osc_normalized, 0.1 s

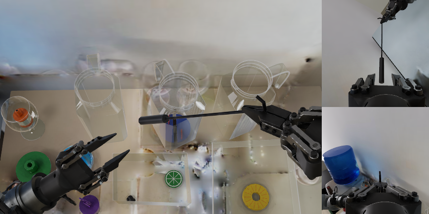R 305 -152 510, 56 73 -40, 73 -66 -18, 4. L 335 38 286, 38 -83 41, -61 -56 -56, 41. Camera 115 -36 962, 40 -1 -92, -2 -100 0

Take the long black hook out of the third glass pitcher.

[0.009, -0.008, 0.007, -0.004, -0.006, -0.013, 1.00, -0.012, 0.002, -0.017, -0.002, 0.013, -0.002, 0.11]
